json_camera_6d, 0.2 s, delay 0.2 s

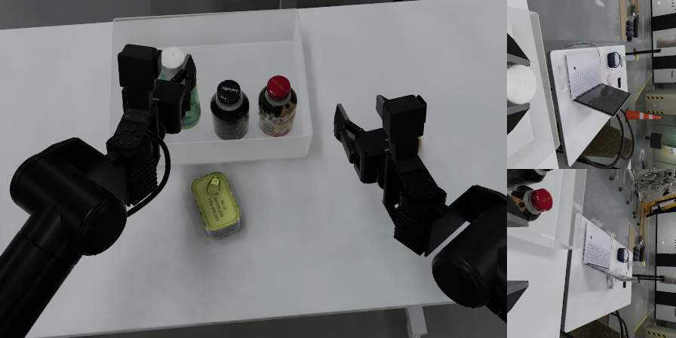R 159 -87 909, -22 -68 70, 97 -22 9, 55. L -120 -155 908, 16 -69 70, 98 16 -7, 37. Camera 992, 0 -40 -92
{"right": {"position": [0.159, -0.087, 0.909], "rotation": [-0.092, -0.701, -0.708, 0.971, -0.221, 0.093], "gripper": 0.055}, "left": {"position": [-0.120, -0.155, 0.908], "rotation": [0.066, -0.704, -0.707, 0.985, 0.160, -0.068], "gripper": 0.037}}

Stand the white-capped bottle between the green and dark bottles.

{"right": {"position": [0.159, -0.087, 0.909], "rotation": [-0.092, -0.701, -0.707, 0.971, -0.221, 0.092], "gripper": 0.056}, "left": {"position": [-0.115, -0.143, 0.930], "rotation": [0.066, -0.709, -0.702, 0.984, 0.164, -0.074], "gripper": 0.022}}
